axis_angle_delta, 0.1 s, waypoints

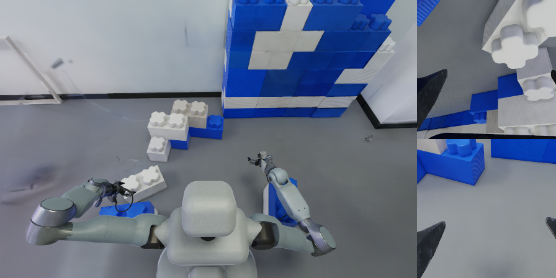R 538 -334 376, 78 21 -59, 27 -96 1, 101. L 307 474 389, 37 -29 -88, 56 83 -4, 101. Camera -127 12 1595, 55 -2 -84, -1 -100 1

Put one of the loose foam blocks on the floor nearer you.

left position: -6.5 4.9 1.3; rotation: 0.68 0.68 -0.27 11.0
